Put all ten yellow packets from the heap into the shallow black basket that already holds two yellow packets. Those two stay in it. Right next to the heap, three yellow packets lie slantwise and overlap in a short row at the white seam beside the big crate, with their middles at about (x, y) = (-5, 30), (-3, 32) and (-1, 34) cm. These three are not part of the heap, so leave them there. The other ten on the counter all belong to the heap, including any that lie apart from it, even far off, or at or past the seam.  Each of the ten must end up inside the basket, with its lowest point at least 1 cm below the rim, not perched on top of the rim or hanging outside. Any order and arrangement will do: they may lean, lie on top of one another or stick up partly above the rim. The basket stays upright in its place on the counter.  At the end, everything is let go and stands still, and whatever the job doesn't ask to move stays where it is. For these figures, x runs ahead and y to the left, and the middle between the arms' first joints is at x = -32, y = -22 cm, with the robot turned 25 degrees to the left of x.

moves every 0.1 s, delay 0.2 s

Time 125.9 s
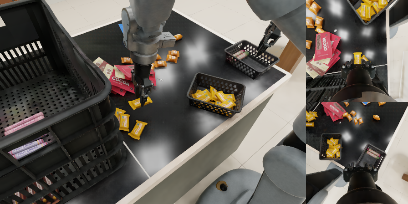C549 R606622424481598507539501592043e696500428 L491634369490599495546500411035e505490316

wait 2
L515497504501498499490
L529495507502496498490
L524495507502499498490
L523496507502499498490
L530496509502498498490e510492509
L537495510502498498490e514489513
L520496506
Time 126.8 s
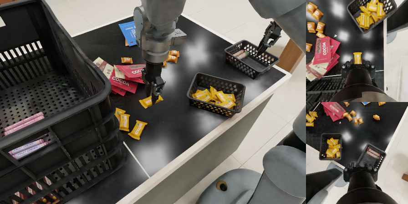C549 R606622424481598507539501592043e696500428 L504633372494600497552501414035e506489317

L521497505501499499490
L529497508501498499490
L538497510501498498490e517489517
L537498509502498498490e521488520
L534498508502498498490
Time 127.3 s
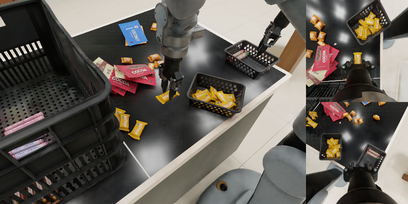C549 R606622424481598507539501592043e696500428 L517632375496600498555501417035e510486321

L535498508501498498490
L522498506e515493512
L522500505501499499490e517492514
L527500508502497499490
L535500509502498498490
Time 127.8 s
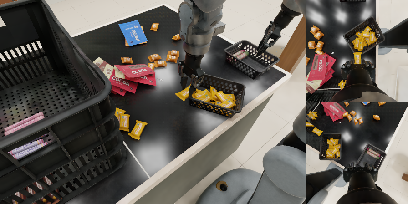C549 R606622424481598507539501592043e696500428 L534631379499600501559501419035e518482330

L522500505
L522502504501499498490e512498512
L530503508501498498490e515499516
L535503508501498499490
L522501506
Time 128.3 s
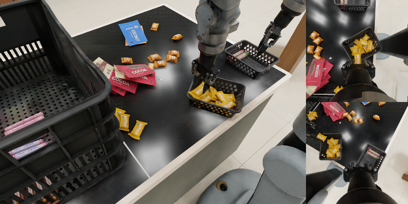C549 R606622424481598507539501592043e696500428 L546632382502600503562501422035e522482335

L522504504501500498490
L529506508501498498490
L537508508501498498490
L534511509502497498490
L532515509502496497490
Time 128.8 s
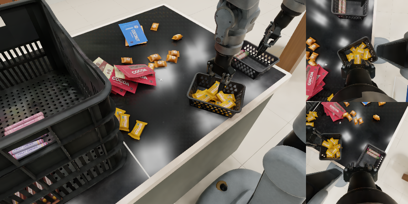C549 R606622424481598507539501592043e696500428 L561634386504600504566501425035e526484342

L522511507502498497490
L513511506
L510515505e493520511
L508511503500500500514e490518507
L504504503500500499512
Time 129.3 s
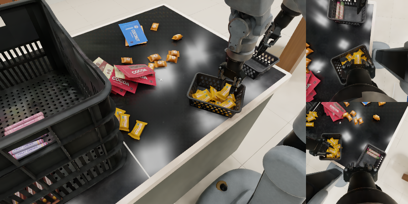C549 R606622424481598507539501592043e696500428 L572641388506600507569501427035e528490349

L499488505501499499508
L497477502
L490468499
L485466494
L475467491
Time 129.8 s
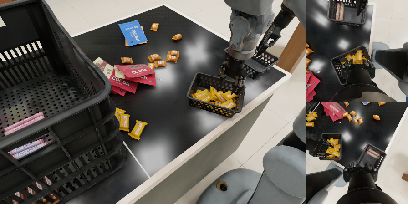C549 R606622424481598507539501592043e696500428 L572638388507600506569500428045e525490347

L468470488e502468463
L479483492e507477479
L493494499
hold
hold
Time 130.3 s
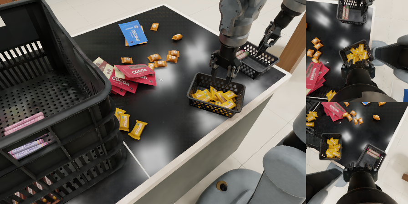C549 R606622424481598507539501592043e696500428 L561625384507600507569500428045e523479332

hold
L485502502500498501500e495501496
L442508502499490503500e482506486
L390516492497480504500e467513473
L356525467493474506500e460519465
L353530438490473507500e462522463
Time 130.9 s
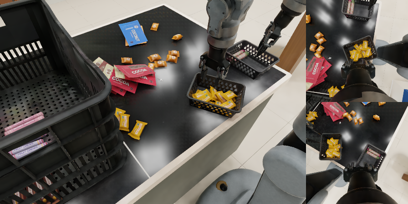C549 R606622424481598507539501592043e696500428 L545627383504600506575501434045e519481329

L378528424489477506500e469521467
L424519440492485504500e481515478
L470507475496494501500e493506492
L495501497
L499500502
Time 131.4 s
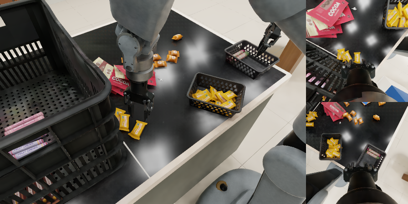C549 R606622424481598507539501592043e696500428 L490639355496599490593501464045e504489314

hold
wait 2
L499512500
L499525498
L500528497e503510525
L500524498e507506528
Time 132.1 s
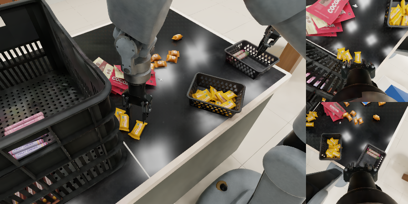C549 R606622424481598507539501592043e696500428 L489643354496599489593500464045e503491315

L496516497
L497512496
L498506499501500501471
L499503500501500501471e507497511
L501500500500500500481e509495512
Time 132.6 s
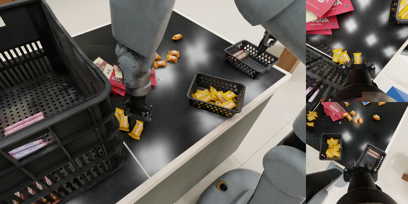C549 R606622424481598507539501592043e696500428 L489652354495599489593500464041e504495324

L501499499500501499482
L502486499500500499482
L503473501500500500482
L504458504
L507450503e527462490
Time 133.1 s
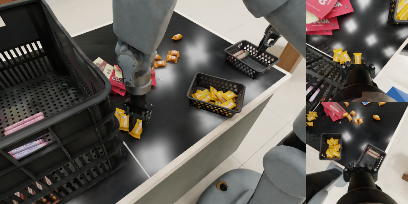C549 R606622424481598507539501592043e696500428 L490649354496599490593500464036e507492325

L503468502e520475496
L501491499
L502501496
hold
hold
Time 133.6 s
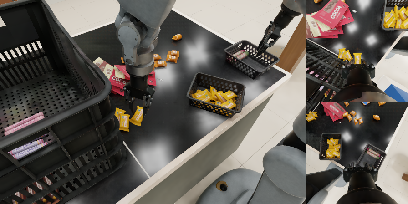C549 R606622424481598507539501592043e696500428 L491634356495599490593501463036e514481322

hold
L514498505501500499490
L527496511503500499490
L533495515503500499490
L534495514502500499490e515491509
L532495514502501499490e516491512
L532496515
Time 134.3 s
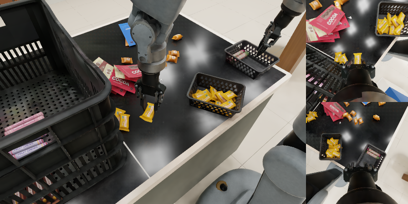C549 R606622424481598507539501592043e696500428 L501633360497600493594500465036e516479322

L532497515502501500490
L531497514503501500490
L532498512502501499490
L533498513502501499490
L531498514
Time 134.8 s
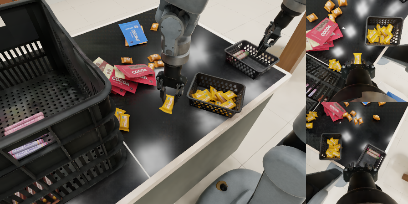C549 R606622424481598507539501592043e696500428 L518632367498600497594501465036e523476327

L532499513502501499490
L533500515
L532501513502501499490
L532502513503501499490e499505507
L533503513e496508507
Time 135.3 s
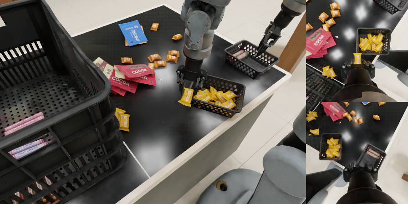C549 R606622424481598507539501592043e696500428 L534631375500600501594500465036e527476332

L533503512501501499490
L532505514502501499490
L532506515503500499490
L532506513e493515512
L530510512502501499490e486521512
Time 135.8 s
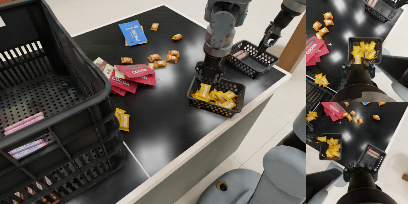C549 R606622424481598507539501592043e696500428 L550633382501600505594501465036e528479337

L532514514503501498490
L520509510
L511510506e486519506
L507514507e480526506
L508511504501500499514
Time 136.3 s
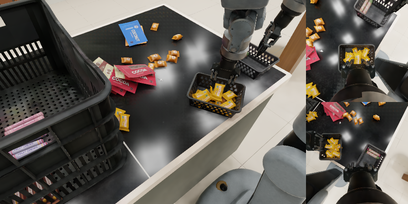C549 R606622424481598507539501592043e696500428 L563638387503600508593501464036e527486344

L503504503501500499513
L499485500501500500510
L498470496e491484477
L496459490e492475465
L494456484
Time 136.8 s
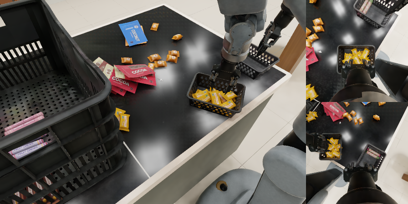C549 R606622424481598507539501592043e696500428 L564638388503600509593501464047e522489343

L493456479500500500522
L492459477500500500522
L496477485500500500515e511477474
L500493495e512487494
L498500498
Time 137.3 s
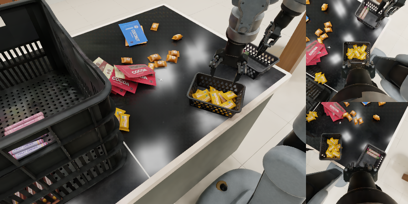C549 R606622424481598507539501592043e696500428 L561617379503600509593500464067e520477323

hold
hold
hold
hold
hold
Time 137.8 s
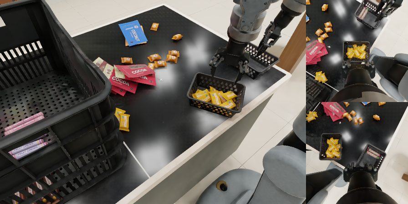C549 R606622424481598507539501592043e696500428 L561616378503600509593501464069e522474322

hold
hold
hold
hold
hold
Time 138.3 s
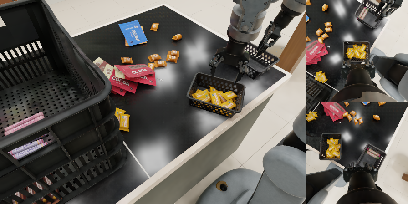C549 R606622424481598507539501592043e696500428 L561616378503600509593501464069e522474322

hold
hold
hold
hold
hold
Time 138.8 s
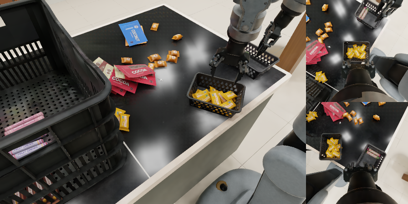C549 R606622424481598507539501592043e696500428 L561616378503600509593501464069e522474322

done
